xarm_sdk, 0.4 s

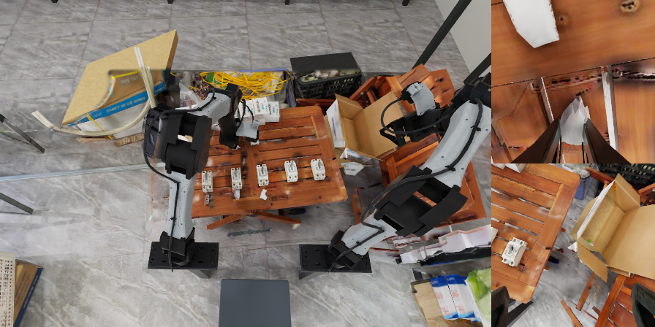R 314 -370 264, 50 30 -81, 51 -86 0, 97. L 396 92 14, -3 -13 -99, -100 3 3, 19. Camera -136 36 883, 46 1 -89, 2 -100 0
right.set_servo_cartesian([313.5, -370.3, 263.8, -179.8, -35.6, 30.3])
right.set_gripper_position(844)
left.set_servo_cartesian([396.1, 92.0, 14.2, 178.5, -7.4, -91.6])
left.set_gripper_position(161)

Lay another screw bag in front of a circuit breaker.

right.set_servo_cartesian([313.6, -370.3, 263.7, -179.8, -35.6, 30.3])
right.set_gripper_position(850)
left.set_servo_cartesian([396.1, 92.0, 14.2, 178.5, -7.4, -91.5])
left.set_gripper_position(105)
